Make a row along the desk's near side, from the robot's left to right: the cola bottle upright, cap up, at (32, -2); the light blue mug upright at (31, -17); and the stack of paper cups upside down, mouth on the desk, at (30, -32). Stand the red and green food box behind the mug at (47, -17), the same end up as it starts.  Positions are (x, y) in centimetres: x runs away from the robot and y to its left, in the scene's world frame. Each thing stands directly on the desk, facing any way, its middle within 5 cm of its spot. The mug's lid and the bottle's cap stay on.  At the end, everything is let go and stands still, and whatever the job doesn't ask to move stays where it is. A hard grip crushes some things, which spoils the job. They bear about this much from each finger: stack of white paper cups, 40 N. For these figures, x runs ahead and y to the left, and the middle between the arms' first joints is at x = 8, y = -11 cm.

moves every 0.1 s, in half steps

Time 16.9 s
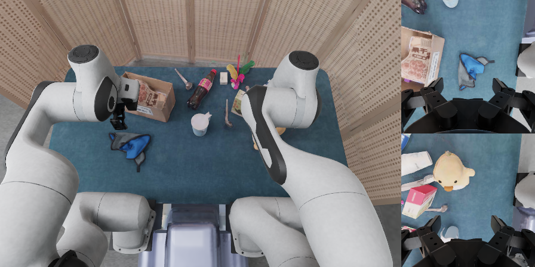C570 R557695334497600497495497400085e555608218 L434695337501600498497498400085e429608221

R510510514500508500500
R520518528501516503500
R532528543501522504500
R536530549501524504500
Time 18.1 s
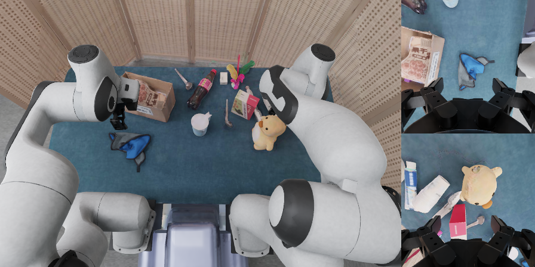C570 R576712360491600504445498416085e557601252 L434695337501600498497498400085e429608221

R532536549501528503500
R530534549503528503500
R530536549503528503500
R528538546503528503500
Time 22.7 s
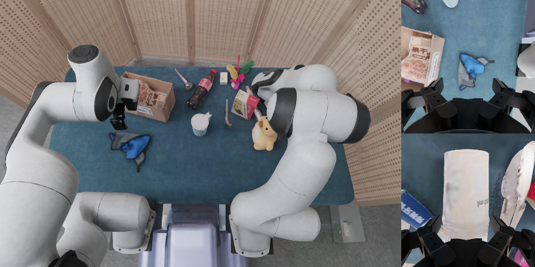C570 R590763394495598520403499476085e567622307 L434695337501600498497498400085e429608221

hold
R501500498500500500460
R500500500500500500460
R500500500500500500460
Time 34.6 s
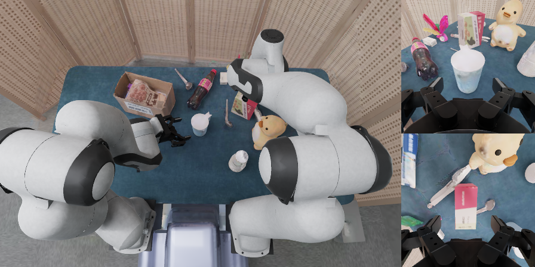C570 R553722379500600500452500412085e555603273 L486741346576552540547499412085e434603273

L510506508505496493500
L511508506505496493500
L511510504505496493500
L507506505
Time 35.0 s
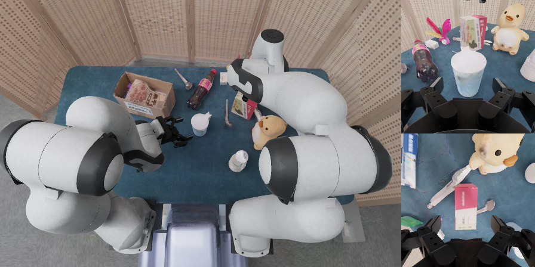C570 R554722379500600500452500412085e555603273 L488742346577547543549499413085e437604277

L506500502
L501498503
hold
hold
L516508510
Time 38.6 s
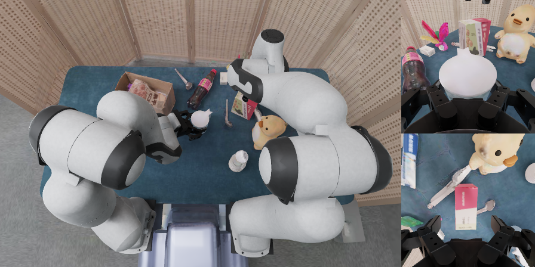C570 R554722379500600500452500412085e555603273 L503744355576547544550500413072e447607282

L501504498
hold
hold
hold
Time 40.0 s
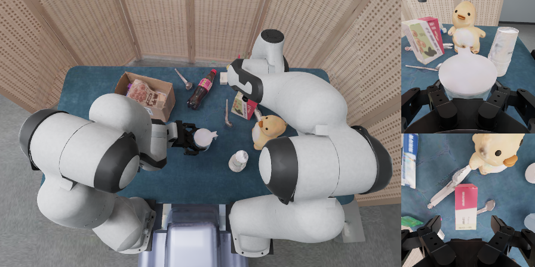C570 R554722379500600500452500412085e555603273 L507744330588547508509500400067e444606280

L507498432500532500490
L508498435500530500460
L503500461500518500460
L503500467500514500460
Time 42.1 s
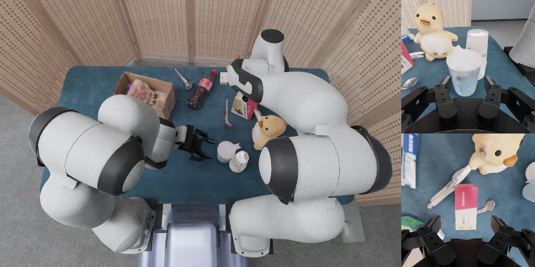C570 R554722379500600500452500412085e555603273 L515743320587547487485500401057e447606280

L516502508500500500528
L514502507500500500519
L512502508500500500511
L510502508
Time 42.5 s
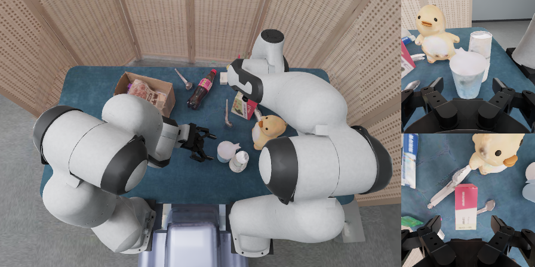C570 R554722379500600500452500412085e555603273 L518743322587547487485500401085e448607281

L508504503
L504502499
hold
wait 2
L516510497
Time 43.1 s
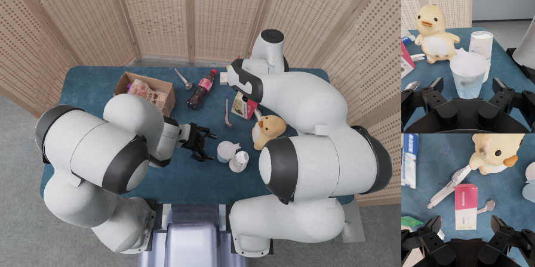C570 R554722379500600500452500412085e555603273 L519743322587547487485500401085e449607282

L530518493499502502500
L541524493
L537522498
L528516499
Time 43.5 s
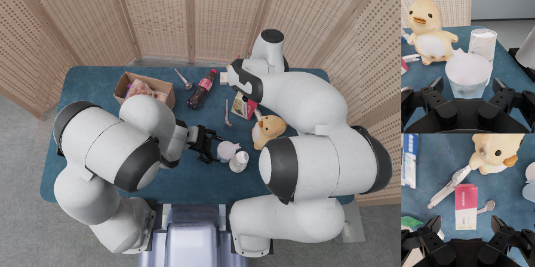C570 R554722379500600500452500412085e555603273 L526747321587547486484499401085e455610284

L516512497
L515508499
L513508498
L515510499
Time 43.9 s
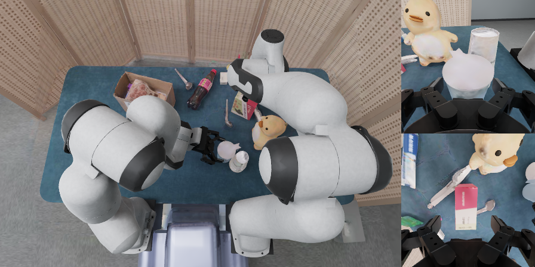C570 R554722379500600500452500412085e555603273 L529749320587547486484499401085e457611285

L513510498
L513510500
L513508500
L511508500
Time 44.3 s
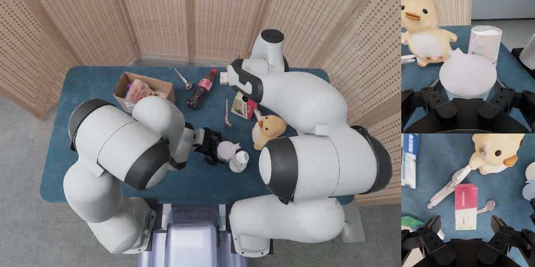C570 R554722379500600500452500412085e555603273 L532751320587547486484499401085e459612286

L506504500
hold
hold
hold
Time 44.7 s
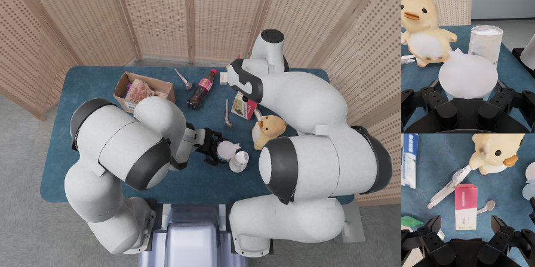C570 R554722379500600500452500412085e555603273 L532751320587547486484500401085e460612286

L500502500500500500460
L500502500500500500460
L500500500500500500460
L500498500500500500460
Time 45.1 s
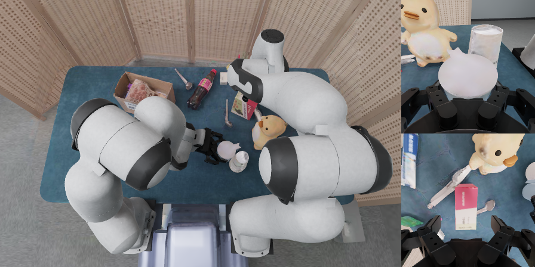C570 R554722379500600500452500412085e555603273 L532751320587547486484500401072e460613286

L500498500500500500460
L500498500500500500460
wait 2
L490488503
L481480506
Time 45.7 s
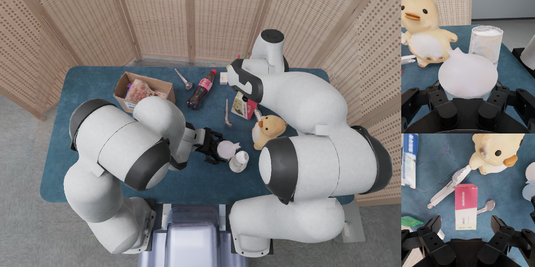C570 R554722379500600500452500412085e555603273 L532750320587548486484500401072e459612285

L472470507
L470468508
L482480502
L494494500
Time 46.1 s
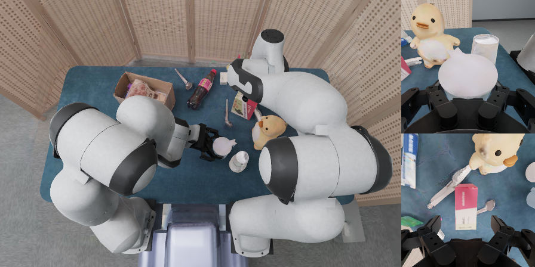C570 R554722379500600500452500412085e555603273 L527745322587547486484500401072e453609282

L499504496
hold
hold
hold
L482502492
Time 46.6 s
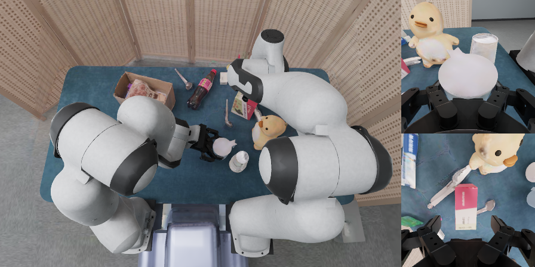C570 R554722379500600500452500412085e555603273 L527745321587548486484500401072e453609282

L464502481
L445498470
L441492469
L462494480
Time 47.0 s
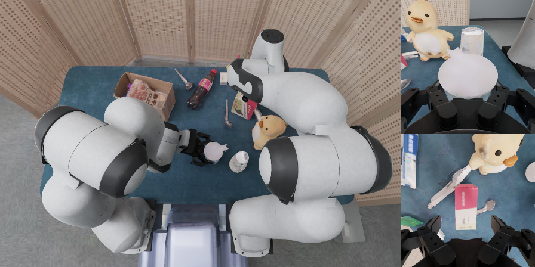C570 R554722379500600500452500412085e555603273 L517745316587548486484500401072e448607280

L469496485
L469498485
L460496480
L473494486
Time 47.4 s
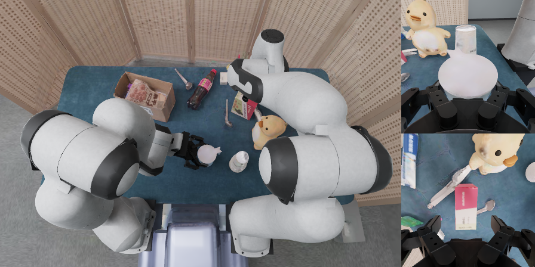C570 R554722379500600500452500412085e555603273 L510745313587548486484500401072e445605279

L492506493
L499516497
L498522499
L499516502
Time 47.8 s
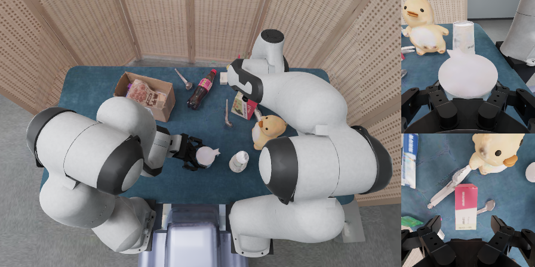C570 R554722379500600500452500412085e555603273 L509748312587548485484499401072e447606281

L499512502
L498514499
L498516499
L498512499
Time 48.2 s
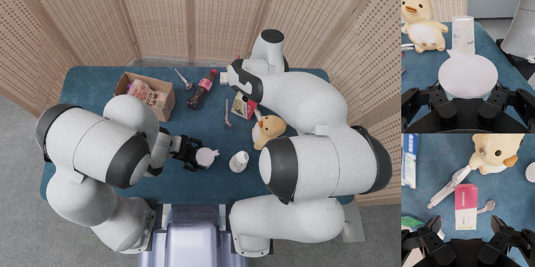C570 R554722379500600500452500412085e555603273 L509750312587548486484499401072e449608283

hold
hold
hold
hold
L500498500500500500514
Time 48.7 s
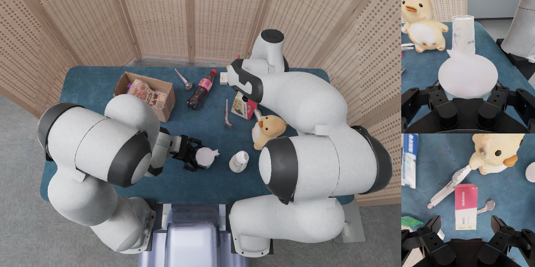C570 R554722379500600500452500412085e555603273 L509751312587548486484500401072e449608284

L500500500500500500513
L500500500500500500513
L498500499500500500507
hold
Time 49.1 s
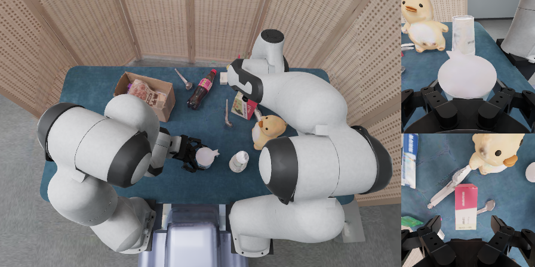C570 R554722379500600500452500412085e555603273 L509751312587547486484500401084e449608284

hold
L484490503
L466482505
L447470511
L442468516499498502500
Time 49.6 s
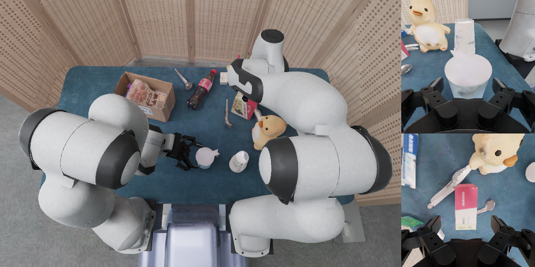C570 R554722379500600500452500412085e555603273 L503747314587547486484500401084e444606281

L453472532500492511500
L465476545501488515500
L485484556502486520500
L493492563501482522500
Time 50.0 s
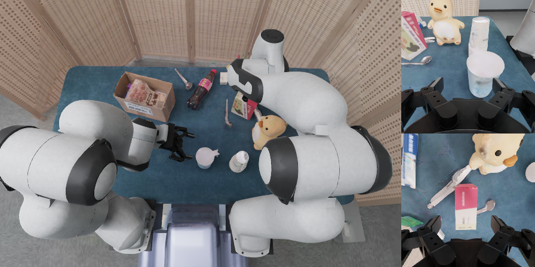C570 R554722379500600500452500412085e555603273 L495742323583555494493500400084e435603273

L502496566500480523500
L507494564498480523500
L505496565498480523500
L503496569498478523500
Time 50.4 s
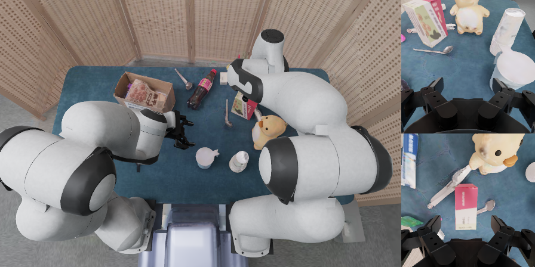C570 R554722379500600500452500412085e555603273 L495741339572569508511500401084e436602271

L506498568496478524500
L507500566496478524500
L508500568494478523500
L506500568494476523500
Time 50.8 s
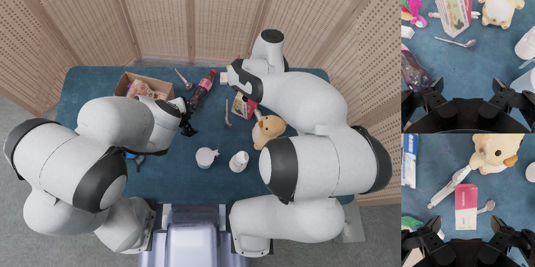C570 R554722379500600500452500412085e555603273 L496740353557581516528500404084e441604274

L508502568492476523500
L508502567492476523500
L510502567490478524500
L510500567490476524500
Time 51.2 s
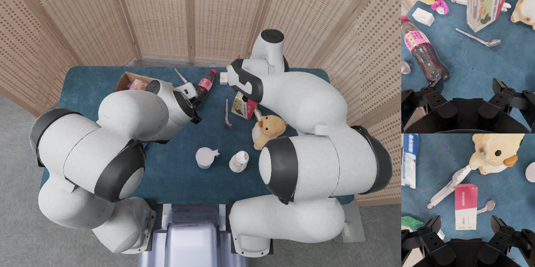C570 R554722379500600500452500412085e555603273 L497740367540590519545499410084e449606279

L510502567488474521500
L508504567488474521500
L512504568486476523500
L514502569486474523500
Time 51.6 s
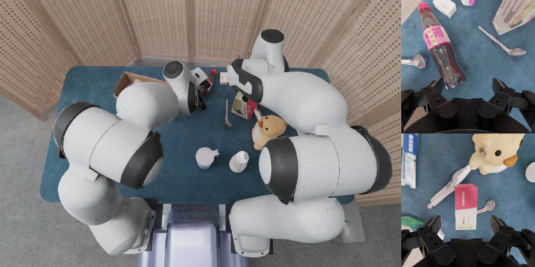C570 R554722379500600500452500412085e555603273 L499741379524596517559499419084e455610284

L514502569485474520500
L515506567485474518500e548540538
L517506567483474517500e546548544
L515504567483472517500
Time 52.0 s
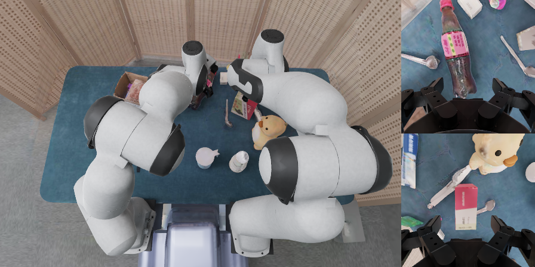C570 R554722379500600500452500412085e555603273 L502742394507599507576499435084e466619293

L511502540490484511500
L512502534490488509500
L510504531488484509500
L512502544488484509500
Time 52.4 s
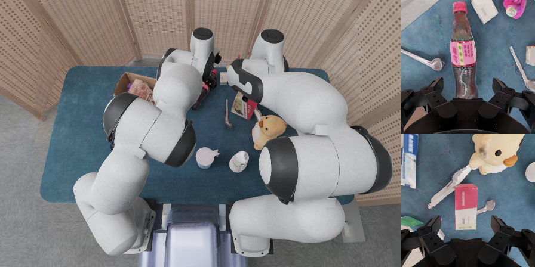C570 R554722379500600500452500412085e555603273 L503743402500600499583500445084e472627299

L512502532494490506500
L507502517494492504500
L507502517494492504500
L507502522494492504500
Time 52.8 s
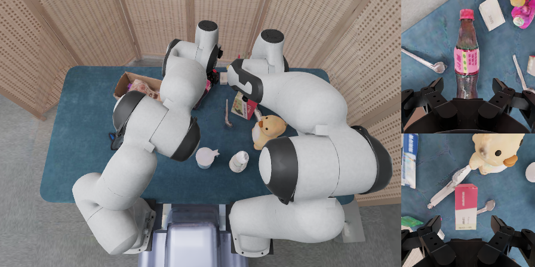C570 R554722379500600500452500412085e555603273 L504743405497600495586500449084e474632303

L509504518495494502500
L508502513496494501500
L507502515495494502500
L507502515495494502500
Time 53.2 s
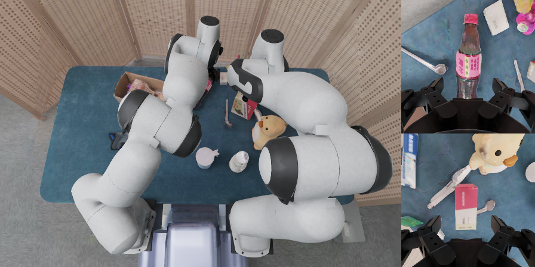C570 R554722379500600500452500412085e555603273 L505743409495599491589500454084e475637307

L508502513
L506502506
L504500501
L504502499
L504502499
L504500499
L504500499
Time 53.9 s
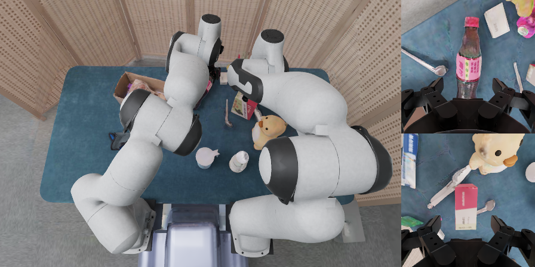C570 R554722379500600500452500412085e555603273 L506744410495599490589500455084e475640308

hold
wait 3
L500518500500502500492
L501534498500504500492
L501552498500506500495
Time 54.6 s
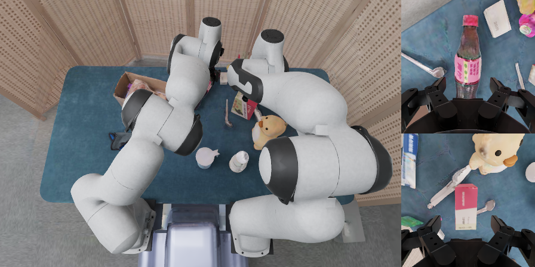C570 R554722379500600500452500412085e555603273 L506748409494599490588500453076e476641309

L499554497500508500500
L498530499
L498526499
L499526497
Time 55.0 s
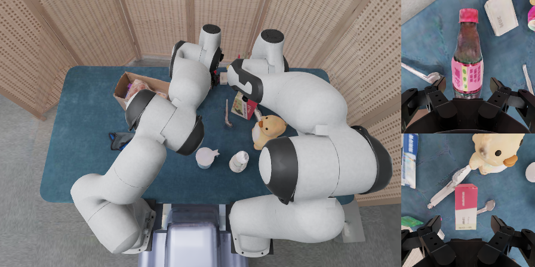C570 R554722379500600500452500412085e555603273 L506756409494599490587500451077e477644310

L499534497500502500500
L498524499
L500512500
L500512500
